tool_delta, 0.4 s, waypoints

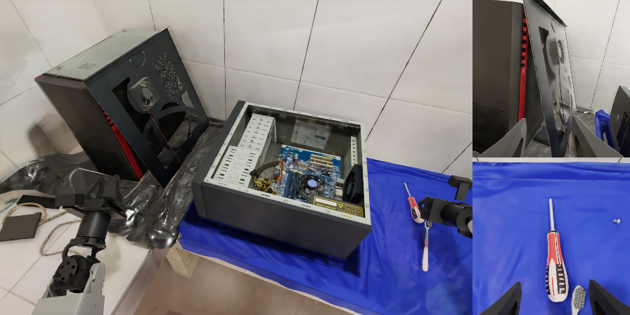R 604 627 380, 20 69 69, 96 0 -28, 59. L -318 466 357, -1 -19 98, 99 -14 -2, 40. Base. Head 14 46. Camera 724, 0 73 68, 100 0 0

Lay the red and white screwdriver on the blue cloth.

R493500507502497498501 L500499499500500500501
